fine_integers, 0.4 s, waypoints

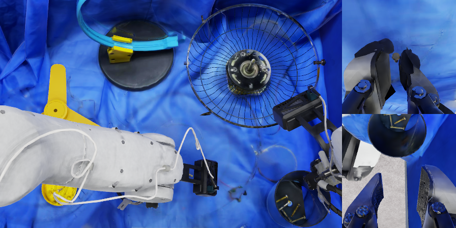R 291 -249 254, 0 0 -100, 43 -90 1, 35. L 303 33 32, -1 0 -100, -100 8 1, 5. Camera 186 4 1022, 27 -1 -96, -3 -100 0
29081,-24877,25414,30584,6928,48,3469,30327,3347,3214,21220,-23034,-102,514

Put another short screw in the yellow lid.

29085,-24889,25405,30585,6933,64,3500,30545,3297,5947,21223,-23090,-80,0
